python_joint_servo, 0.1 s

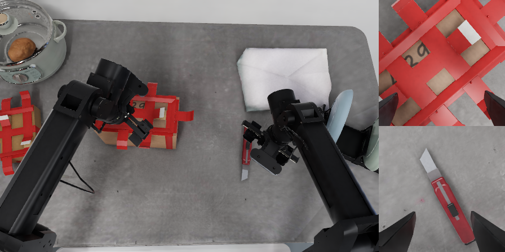R joints 7 105 87 -72 -9 -137, 335 -238 107, -7 15 -99, 60 80 8, 56. L joints -23 113 117 -75 6 20, 399 111 197, 21 -22 -95, -70 -71 1, 88. Camera 147 2 880, 32 -5 -95, -2 -100 5
right.servo_j([0.125, 1.832, 1.518, -1.256, -0.160, -2.391])
right.gripper.move(0.056)
left.servo_j([-0.407, 1.974, 2.037, -1.306, 0.099, 0.352])
left.gripper.move(0.088)

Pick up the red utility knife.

right.servo_j([0.131, 1.950, 1.614, -1.365, -0.159, -2.564])
left.servo_j([-0.407, 1.974, 2.025, -1.305, 0.103, 0.362])
